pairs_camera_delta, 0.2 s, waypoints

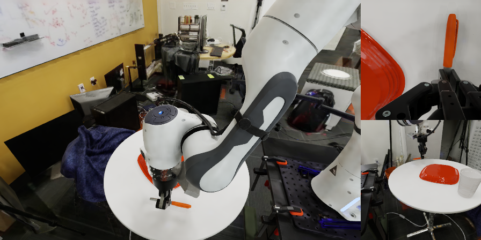R -43 262 569, -1 80 60, -19 59 -79, 9. Camera 601, 1 -81 -58

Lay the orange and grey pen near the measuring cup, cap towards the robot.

position x=+5 y=-6 z=+6 rotation rx=-1.0 ry=-0.8 rz=-0.8 grip=-9
